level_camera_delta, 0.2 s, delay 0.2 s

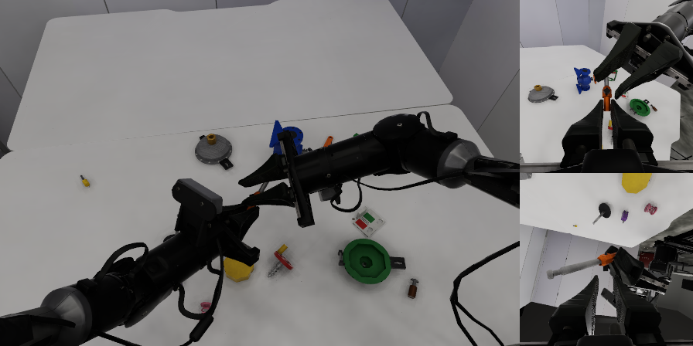R -12 452 307, -91 40 -8, 18 21 -96, 22. L -18 498 299, 63 34 70, 77 -16 -62, 9. Camera 688, 0 80 60, 100 0 0

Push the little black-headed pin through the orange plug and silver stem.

R503488509514496502542 L500500500500500500491
